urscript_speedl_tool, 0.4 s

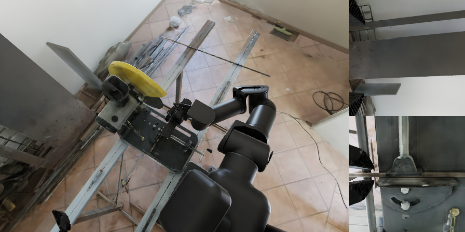R -22 947 341, -24 96 14, -83 -28 49, 18. L -475 733 -107, -65 24 72, 75 1 66, 105. Camera 1025, 0 93 36, 100 0 0

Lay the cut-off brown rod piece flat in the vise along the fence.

speedl(in_tool([-0.013, 0.001, -0.002, 0.00, 0.00, 0.00]), a=5) # right
rq_move(207) # right
speedl(in_tool([0.000, 0.000, 0.000, 0.00, 0.00, 0.00]), a=5) # left
rq_move(0) # left
